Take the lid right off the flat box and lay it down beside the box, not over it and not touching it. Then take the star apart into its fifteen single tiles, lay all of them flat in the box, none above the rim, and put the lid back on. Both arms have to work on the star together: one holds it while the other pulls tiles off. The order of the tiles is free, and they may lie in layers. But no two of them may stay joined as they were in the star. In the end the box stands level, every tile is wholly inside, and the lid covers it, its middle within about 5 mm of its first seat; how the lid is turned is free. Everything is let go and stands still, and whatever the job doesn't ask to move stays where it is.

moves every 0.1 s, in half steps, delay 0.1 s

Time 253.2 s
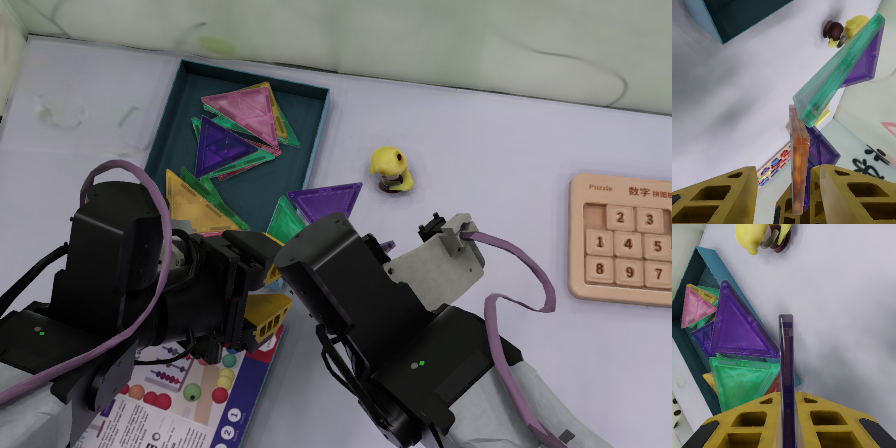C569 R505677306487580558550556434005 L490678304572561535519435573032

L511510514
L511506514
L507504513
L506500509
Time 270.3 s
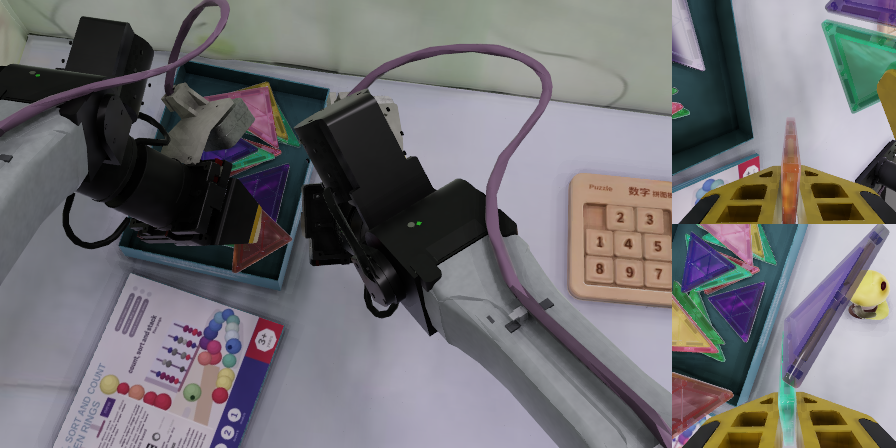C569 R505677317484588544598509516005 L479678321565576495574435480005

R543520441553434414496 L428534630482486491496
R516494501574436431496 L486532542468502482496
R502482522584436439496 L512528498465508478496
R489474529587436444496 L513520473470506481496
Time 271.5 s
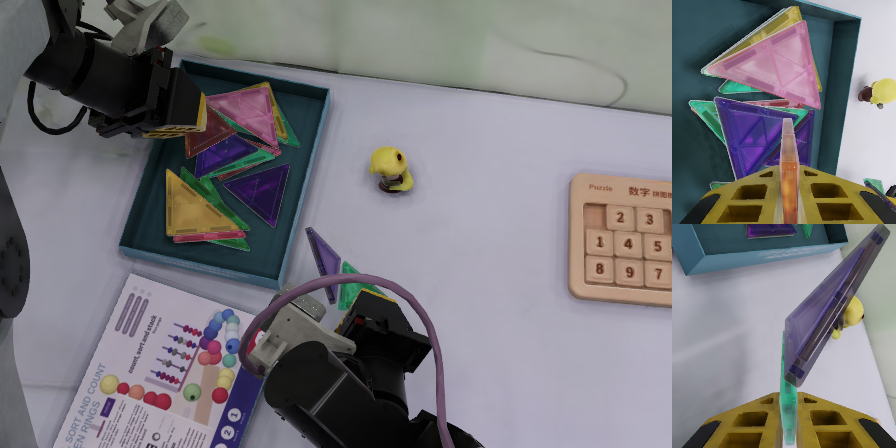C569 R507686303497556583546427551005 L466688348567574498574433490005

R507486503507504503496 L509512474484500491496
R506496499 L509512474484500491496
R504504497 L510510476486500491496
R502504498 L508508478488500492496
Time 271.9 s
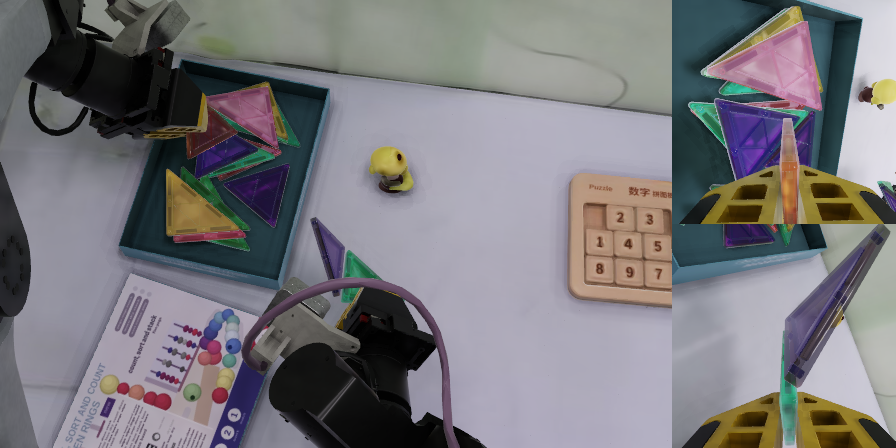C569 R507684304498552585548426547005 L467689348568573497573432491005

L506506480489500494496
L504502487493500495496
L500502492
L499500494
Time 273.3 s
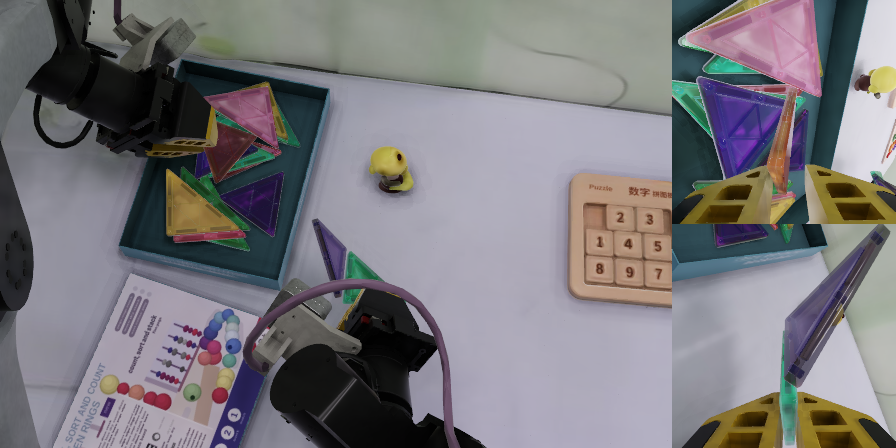C569 R508684304498552585548426547005 L468690344571570492570429495016

L494494511
L494496511
L488492511
L481490508
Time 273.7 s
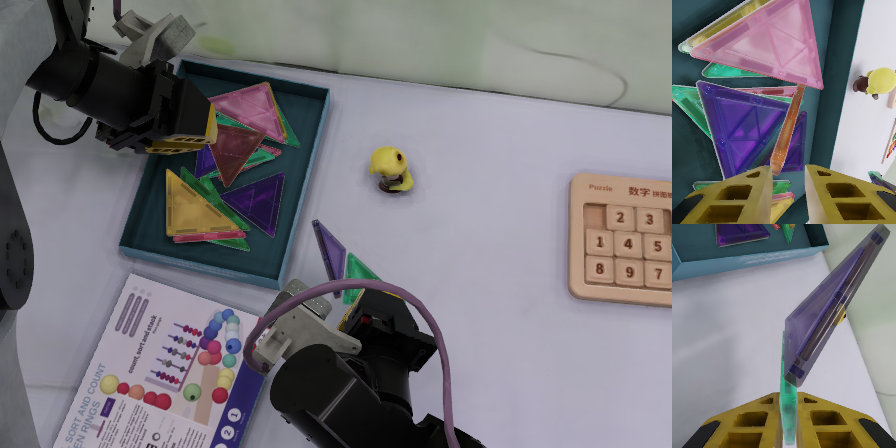C569 R508684304498553585548426547005 L468690345571570492570429495016

L475484507
L470480504
L469470500
L469462498
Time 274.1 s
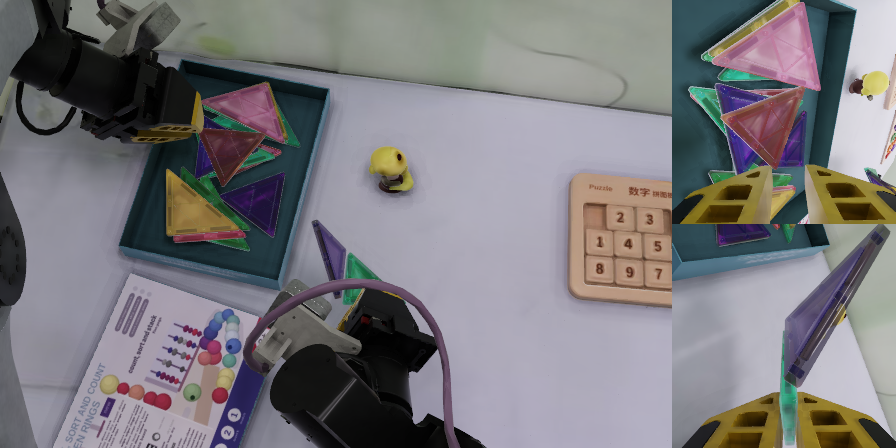C569 R508684304498553585548426547005 L465687347571570494570429494016

L481460487497500507516
L495464476496498511516
L520466455493496518508
L540454441494492522500
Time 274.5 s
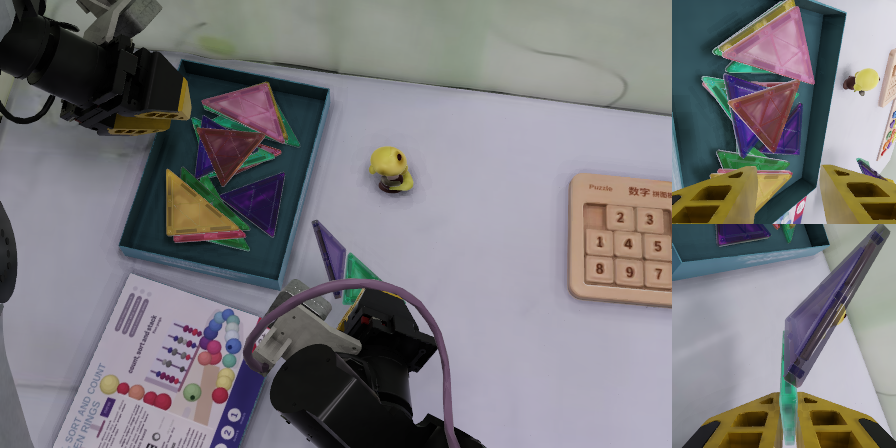C569 R508684304498553585548426547005 L462683346570571493571430497032

L536452454500494520500
L545450461504492522500
L543460461503490524500
L549468448499486527500
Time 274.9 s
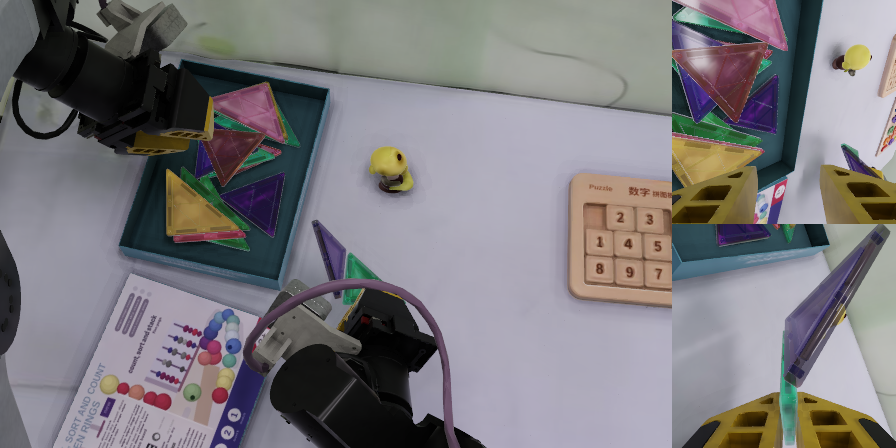C569 R508684304498553585548426547005 L469677338565576492576435498032

L554464445499486529500
L557460446501484528500
L553462449504482530500
L532472467503484524500
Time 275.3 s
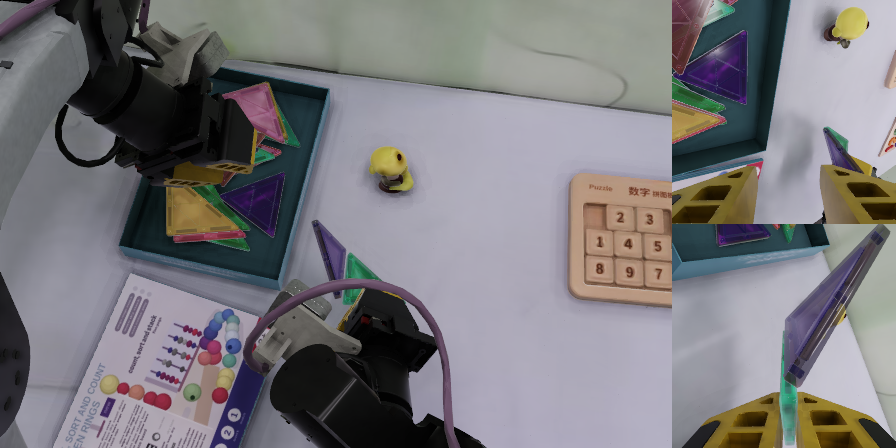C569 R508684304498553585548426547005 L479672328555583490583445502032

L532476467503482524500
L534478465503482524500
L537476458503482524500
L530476468505486517500
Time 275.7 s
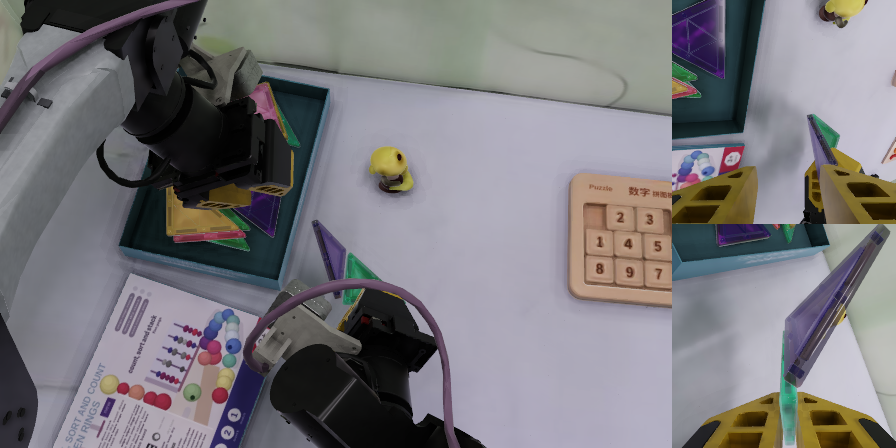C569 R508684304498553585548426547005 L487669320545589490589455506032

L521480473505484515500
L514488479503484516500
L514492479503486516500
L518488478505490513500
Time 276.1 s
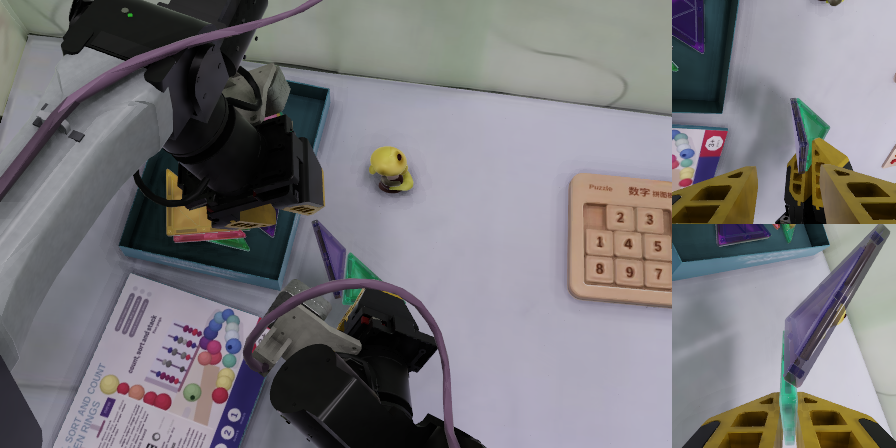C569 R508684304498553585548426547005 L492668316540591491591461510032

L513486481506490511500
L504486489508490509500
L500488492507490507500
L501494494507492507500
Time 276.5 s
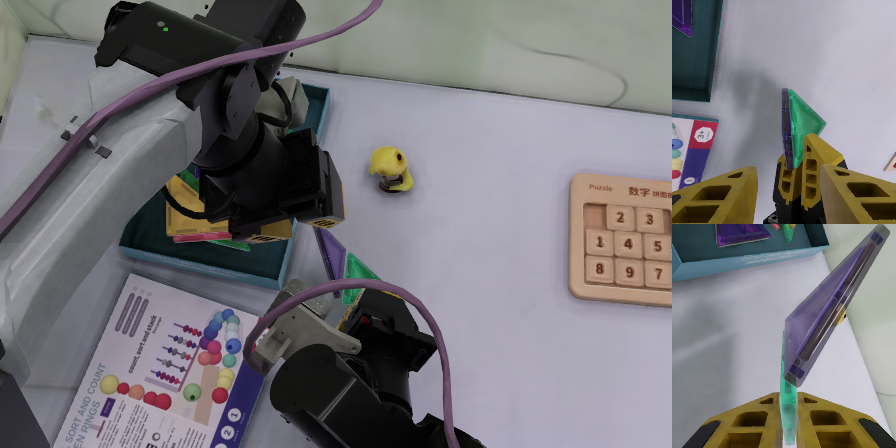C569 R508684304498553585548426547005 L494668314537592491593464512032

L504498491507494507500
L509500492507494507500
L507498495509494506500
L504494499509494504500
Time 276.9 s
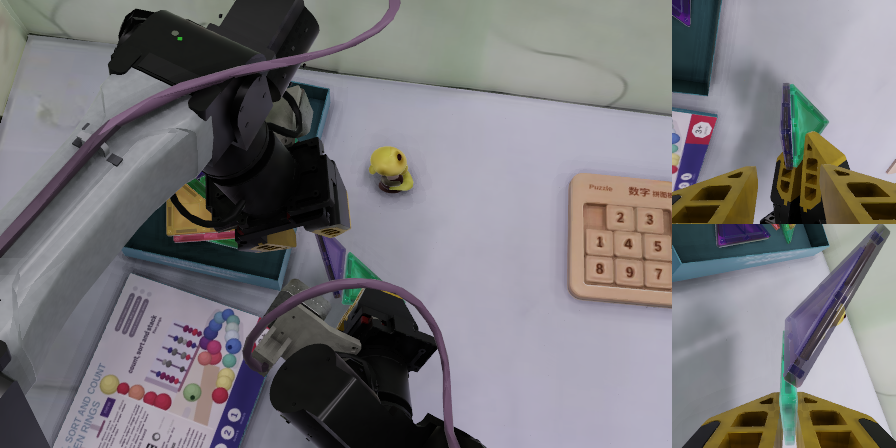C569 R507684304498553585548426547005 L496669312535593490593467513032

L500492502511494504500
L499490504511494502500
L499490504511496502500
L498490502511496502500
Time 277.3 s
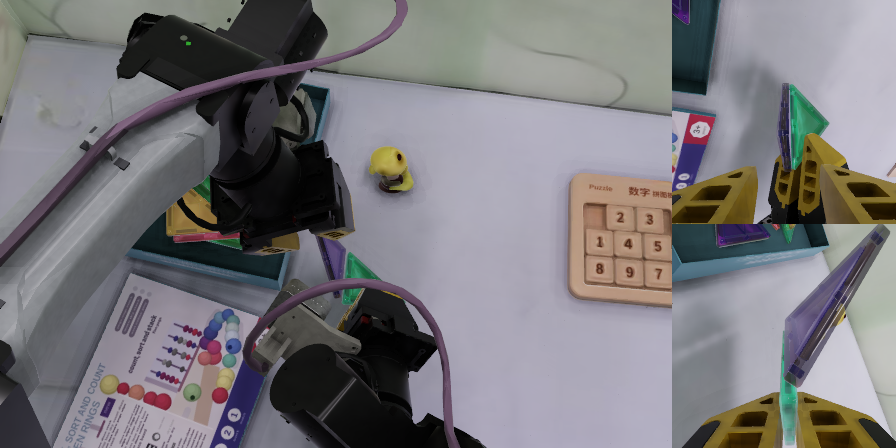C569 R507684304498553585548426547005 L496670312534594490594468514032

L498490502511496502500
L498488502508496500500
L499490504506498501500
L499496504
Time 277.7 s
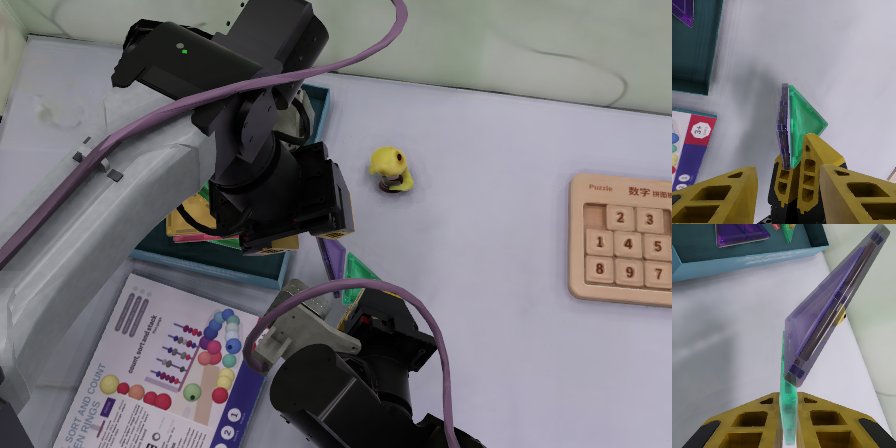C569 R507684304498553585548426547005 L496669312533594494594468514032

hold
hold
hold
hold
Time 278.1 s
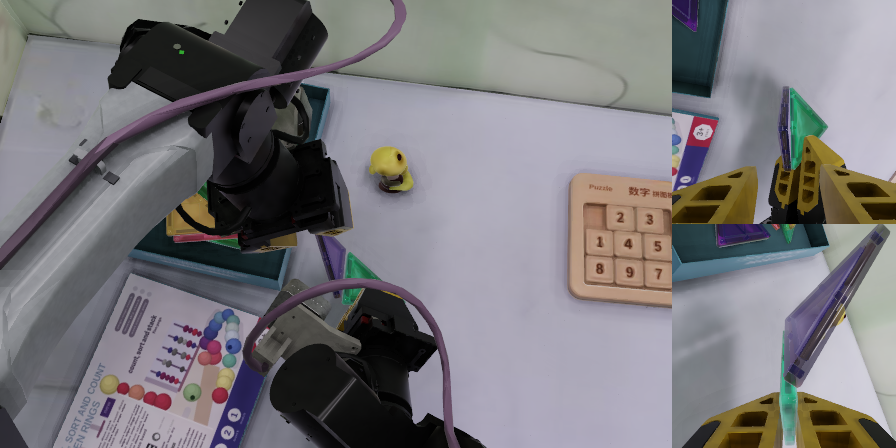C569 R507684304498553585548426547005 L495668312533594495594468514032

L504512497498500498500
L507524495
L508536490497500494500
L510538490497500494500
L509524494497498493500
L514514499500500492500
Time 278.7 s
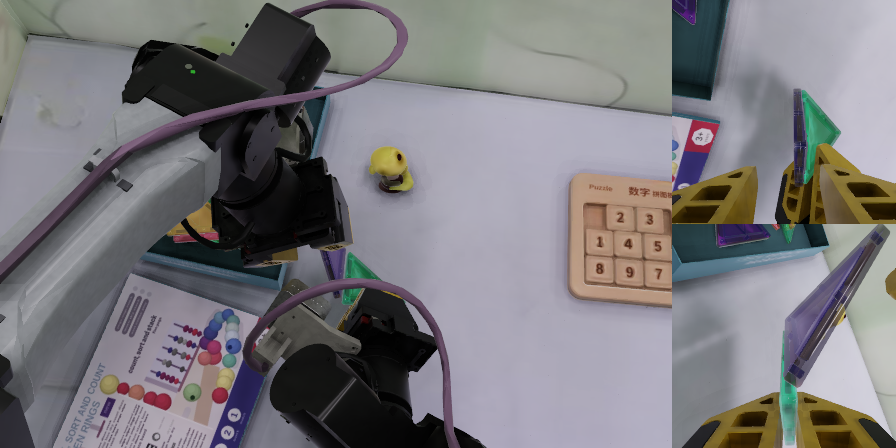C569 R507684304498553585548426547005 L495674311532594494594469515032

L516510501500500492500
L516514497
L516514497
L513516495
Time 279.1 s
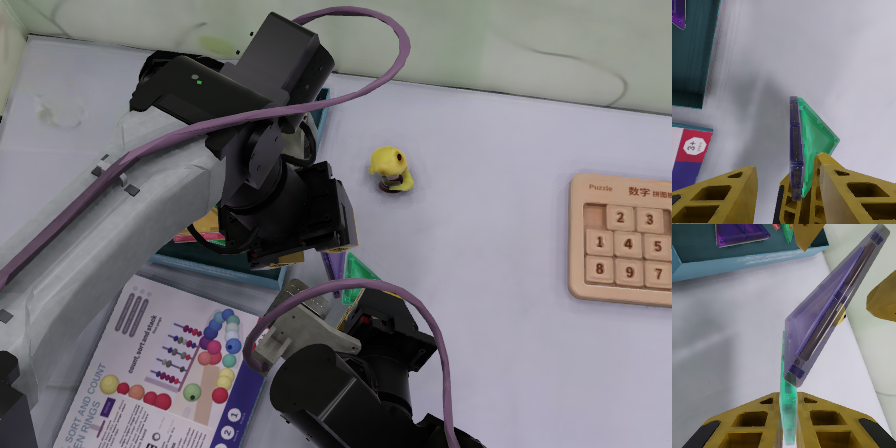C569 R507684304498553585548426547005 L497676311534594495593467515032

L512514498
L512514500
L510510500
L508510498
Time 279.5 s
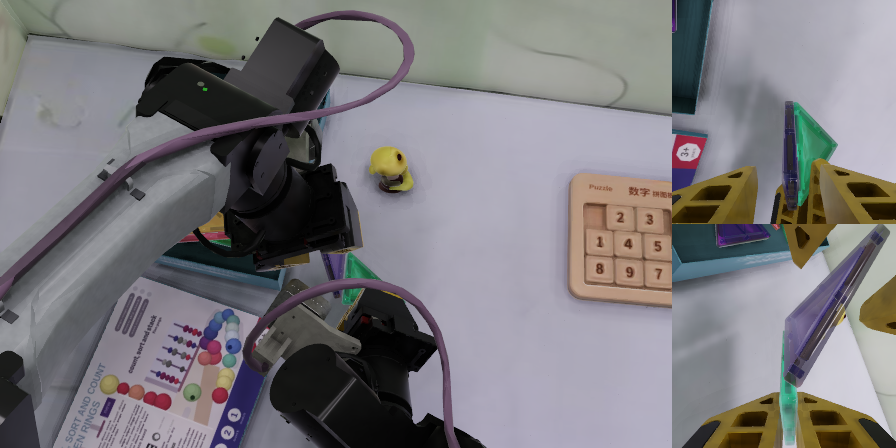C569 R507684304498553585548426547005 L498677311535594496593466515032

L506510497494500499500
L505510495494500499500
L505510495494500499500
L505510495
L504508497
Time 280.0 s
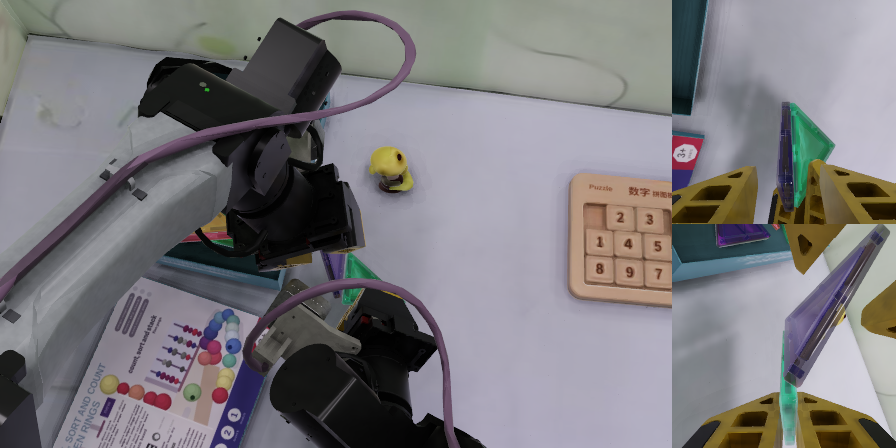C569 R507684304498553585548426547005 L499678311535594495593466515032

L502506498
hold
hold
hold
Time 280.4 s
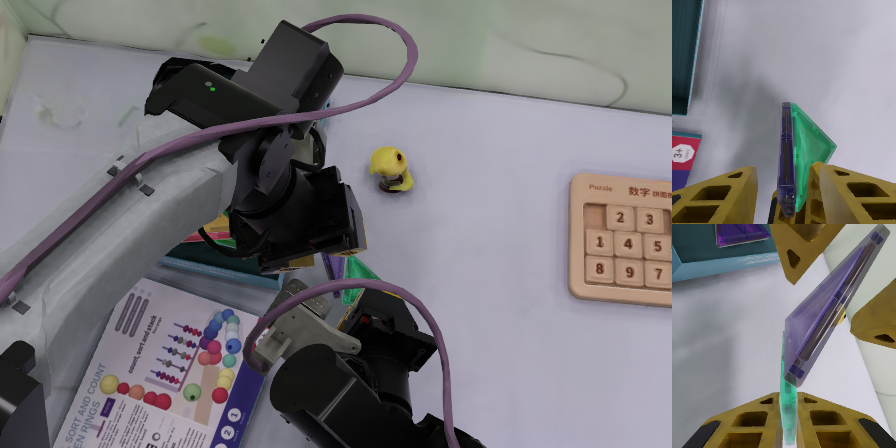C569 R507684304498553585548426547005 L499678311535593494593466516032

L500500500500500500468
L500500500500500500468
L500500500500500500489
hold
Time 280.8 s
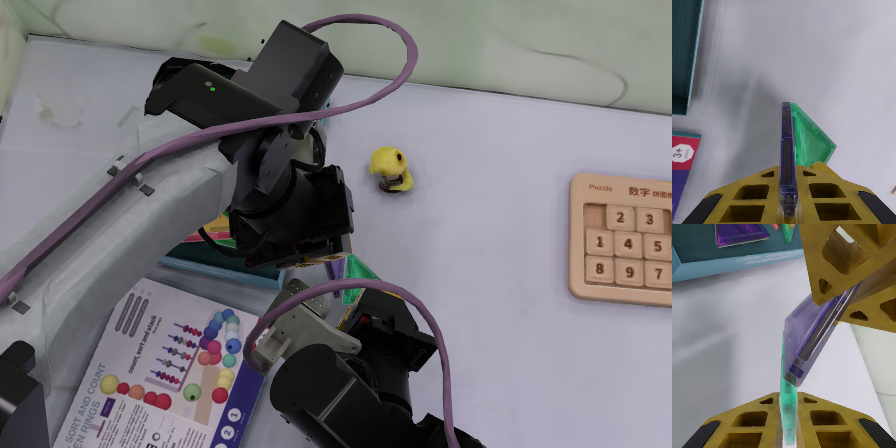C569 R508684304498553585548426547005 L499678311535593494593466516004

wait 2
L491500498
L483502497
L475506497
L470508494
L461508499
R501494504 L452508505
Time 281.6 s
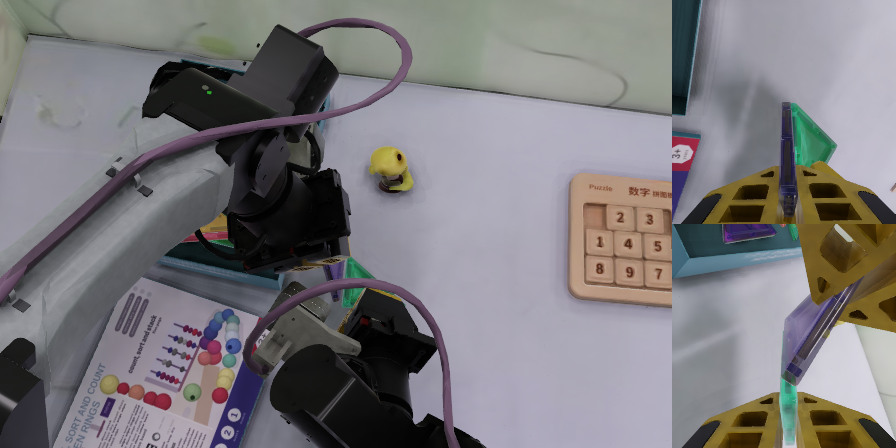C569 R507685303497555584547427549005 L498680310537592493592464516004

R503494504 L449504520
R503492506504504499496 L446502535503500506497
R505484503504504499496 L444498546507494503497
R504480497 L457492549511490494497
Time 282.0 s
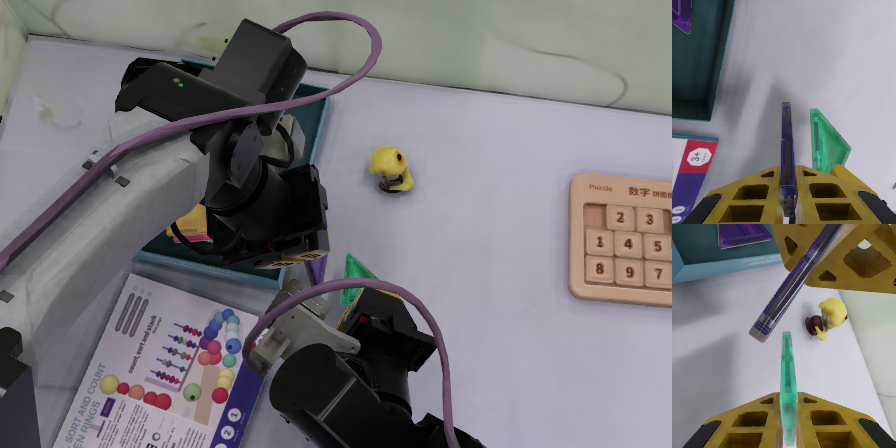C569 R507684304498553585548426547005 L493680313538592492592464517004

R502480479 L460482555517486482497
R503484463 L455474564521480473497
R503496455495498497496 L448478569526474466497
R508506460493500495496 L452476566528476466497
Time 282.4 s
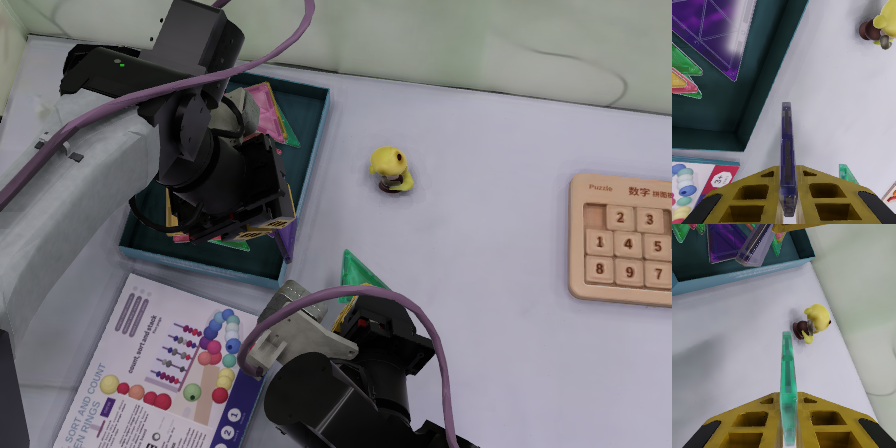C569 R506679302497550587549425545005 L485681320544590500587457526004

R514516469491502494496 L470476555527484470497
R516518479491502494496 L483482548527488472497
R515518485493502495496 L490490541526488475497
R512516488493500495496 L486494535522488477497
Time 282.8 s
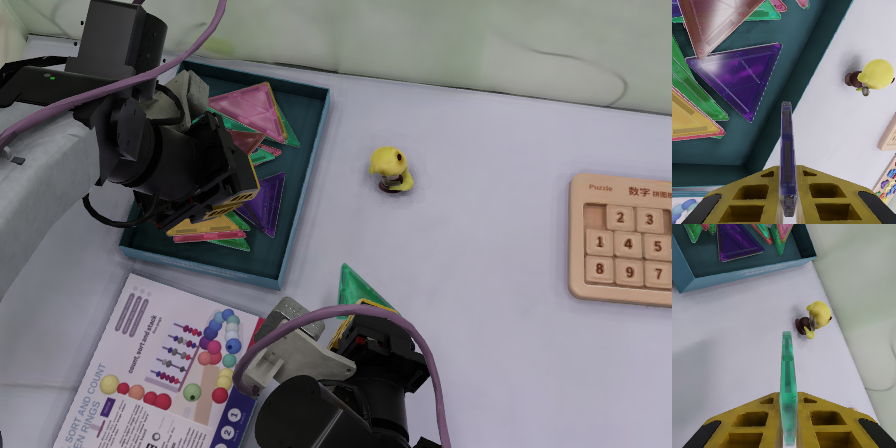C569 R506678299497550587549425545005 L479682327554583512577445531004

R510514488493500497496 L487490537522488479497
R510514488493500497496 L491484536521490484497
R508514488493498497496 L494486530520492486497
R506512491495498497496 L494488524518492486497
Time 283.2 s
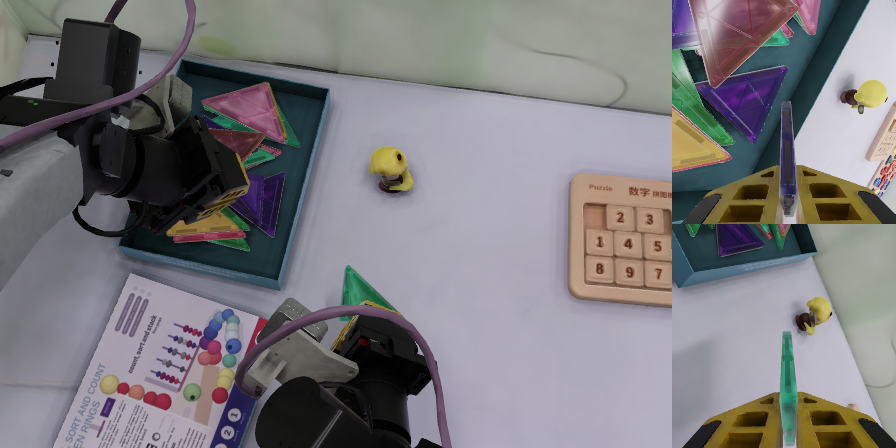C569 R507679298498551586549425545005 L477685330559578519571438533004

R505512493 L494492522516492487497
R503510495 L492492520516490487497
R500506498 L494488522516492489497
R498504498 L496484519515494491497
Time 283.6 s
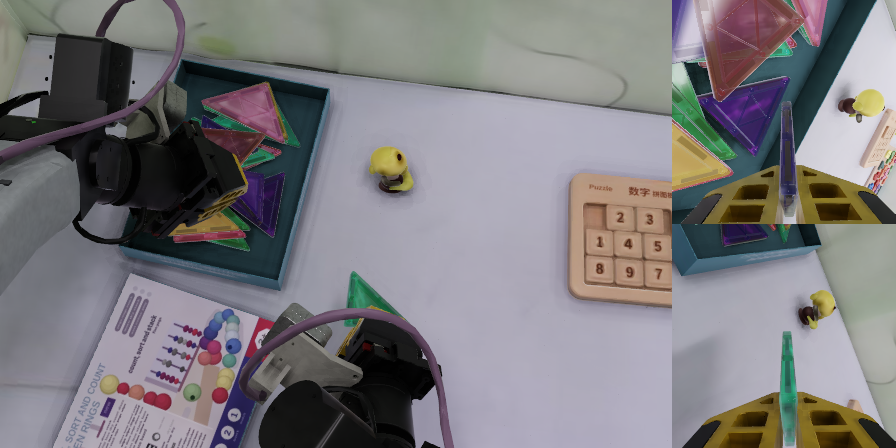C569 R508680298499552585547425546005 L477688330562575523567434534004

L496478519515496493497
L495476517513498495497
L494478513511498496497
L494480511509498496497
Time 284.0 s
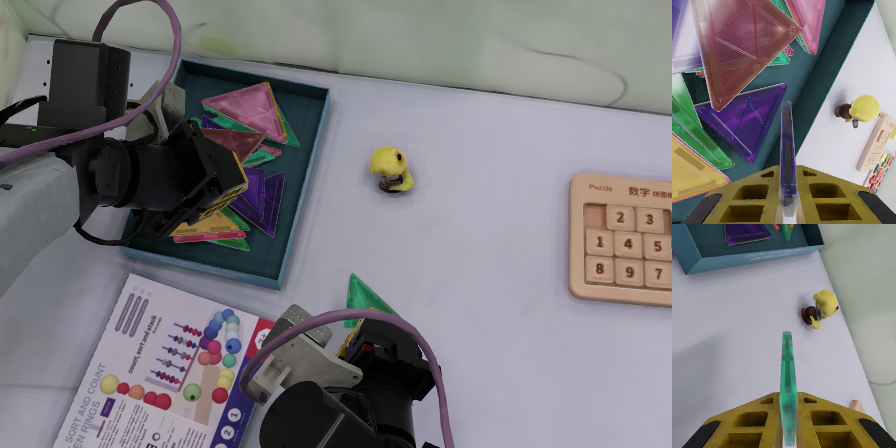C569 R508680297498553585547425547005 L477688331563574525566433534004

L494480511509498496497
L496482509509498496497
L497484505508498498497
L500492502
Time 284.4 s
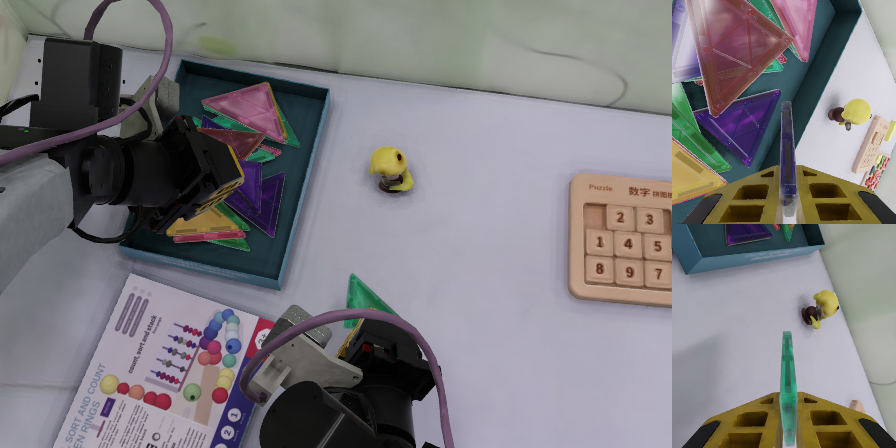C569 R508680297498553585547425547005 L476686333564572528565431532004

hold
hold
L500504498
L500504498
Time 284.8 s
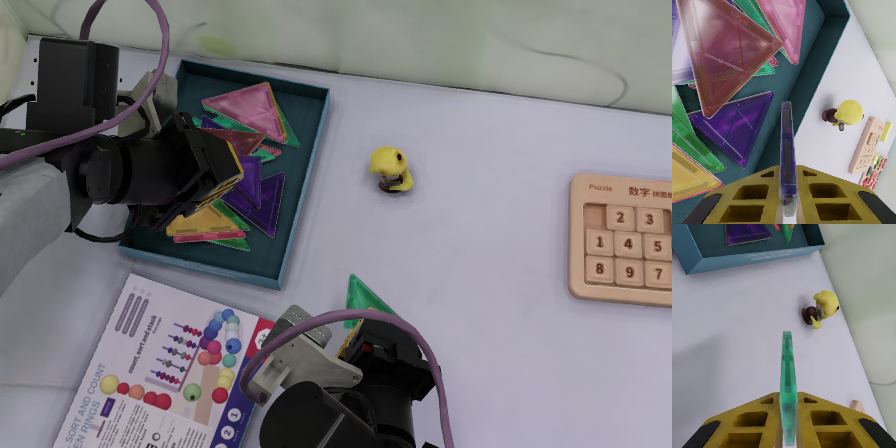C569 R508680297498552585547426547005 L476685333564571530564430531004

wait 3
R494500511487504509496 L490500500
R486500523475508517496 L480500502
R472498544454514534496 L462496503
R462498556439520544496 L450494504
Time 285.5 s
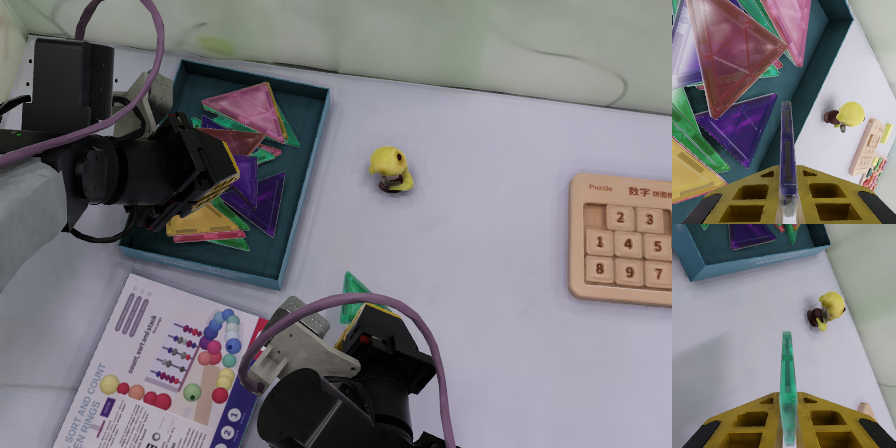C569 R506680300497557582552431550005 L474685333563571530564430532004

R456506557425522553496 L440488506
R454516546415520555496 L436484508500508500497
R454522537409520556496 L442486507500510500497
R455522529408518559496 L449496502498510498497
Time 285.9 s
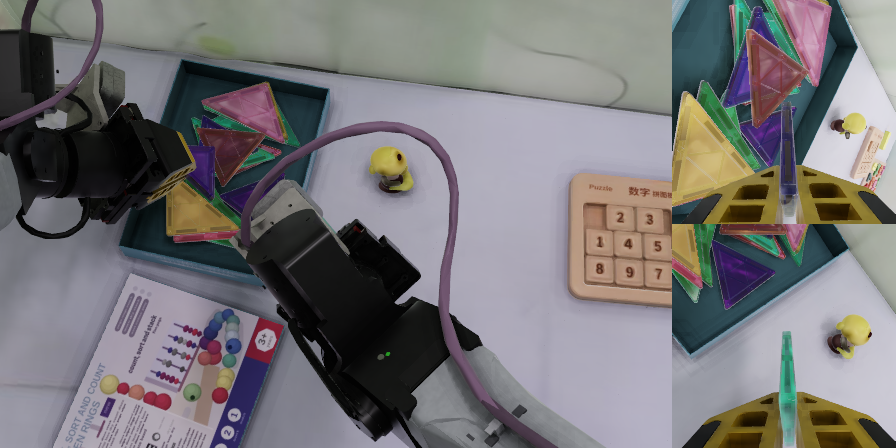C569 R500677315488577563573464558005 L464682335562571533563430533004

R452518524406518561496 L464502493495510497497
R451514522406520561496 L474504491495510497497
R449508522404520562496 L487502494495508497497
R447504521404520562496 L497502496498508498497
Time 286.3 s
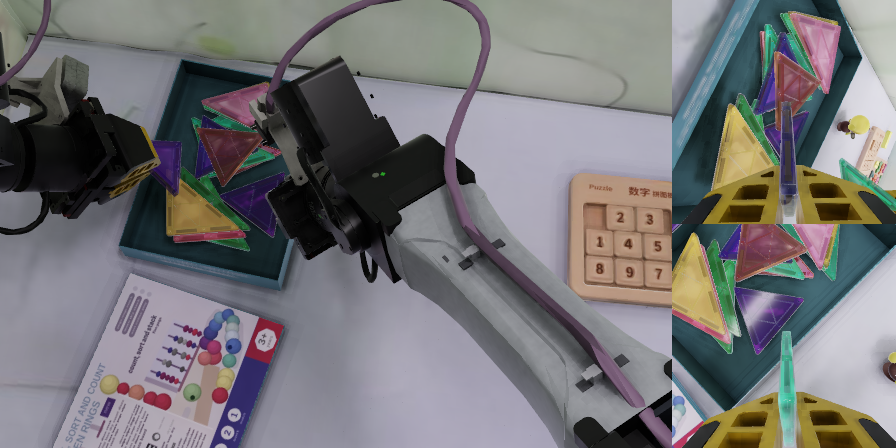C569 R494679327468589532584511553005 L456682335562571532564430532004

R450506516406520561496 L504502497498508498497
R453506511408518561496 L504502499498506498497
R462512495417516553496 L504502499497504496497
R473512485427512545496
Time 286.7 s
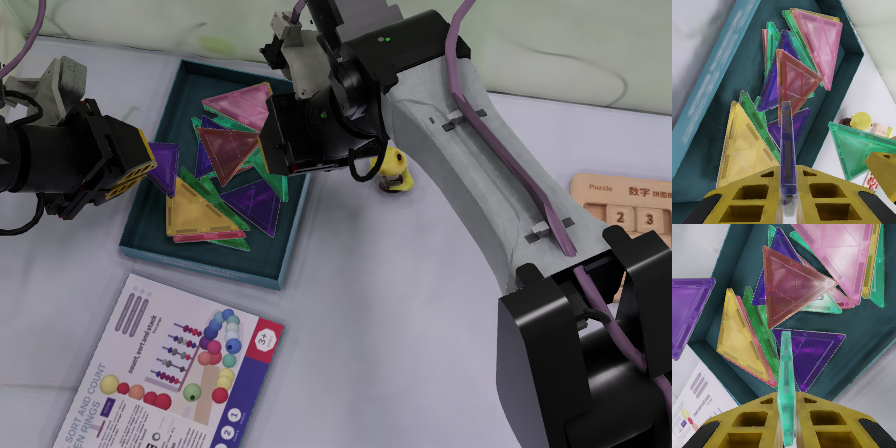C569 R487682337445583504580551532005 L456682335563571531564430531004

R482522471447508531496
R488526472465504521496
R493528475478502512496
R496536478485500509496
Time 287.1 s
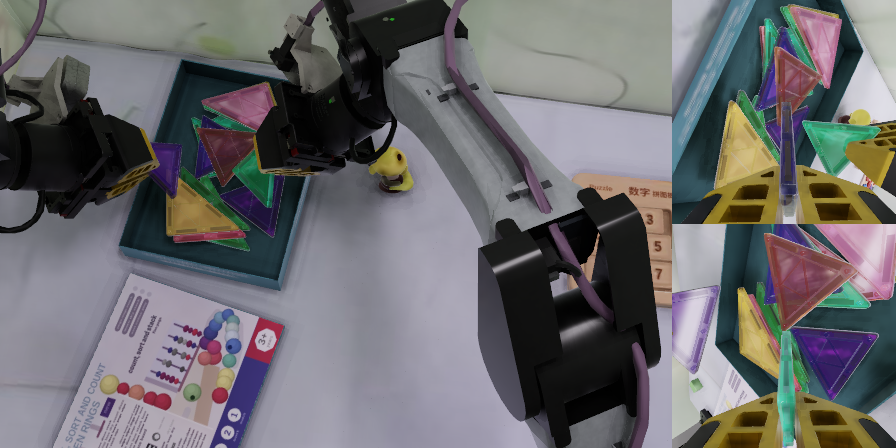C569 R484687336434575490573566516005 L457682335564571529564430531004

R497530484489500506496
R498524488491500506496
R498512492491500506496
R500508492491500506496
